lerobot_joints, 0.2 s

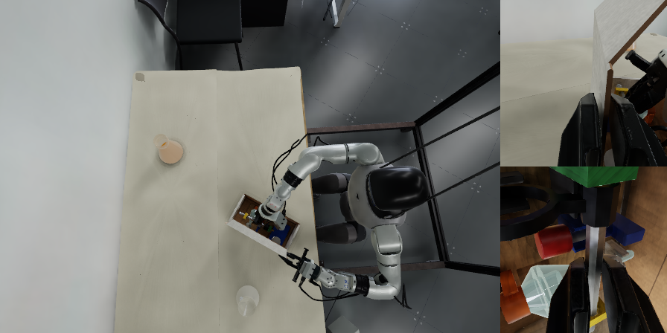R joints -97 -22 104 38 6 0 36, 385 32 42, 39 33 -86, 48 72 49, 10. L joints 5 55 -1 -21 -56 -2 -11, 311 160 144, 83 -56 -1, -56 -82 6, 8. Camera 417 89 1143, -2 -25 -97, -100 10 0
{"right_j1.pos": -96.8, "right_j2.pos": -22.3, "right_j3.pos": 103.8, "right_j4.pos": 38.3, "right_j5.pos": 6.3, "right_j6.pos": -0.3, "right_j7.pos": 35.7, "right_grip.pos": 12, "left_j1.pos": 5.4, "left_j2.pos": 55.4, "left_j3.pos": -1.3, "left_j4.pos": -20.7, "left_j5.pos": -56.5, "left_j6.pos": -2.0, "left_j7.pos": -11.4, "left_grip.pos": 10}

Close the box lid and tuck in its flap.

{"right_j1.pos": -96.5, "right_j2.pos": -22.2, "right_j3.pos": 103.6, "right_j4.pos": 38.8, "right_j5.pos": 6.4, "right_j6.pos": -0.9, "right_j7.pos": 36.1, "right_grip.pos": 30, "left_j1.pos": 5.4, "left_j2.pos": 55.4, "left_j3.pos": -1.3, "left_j4.pos": -20.7, "left_j5.pos": -56.5, "left_j6.pos": -2.0, "left_j7.pos": -11.5, "left_grip.pos": 0}
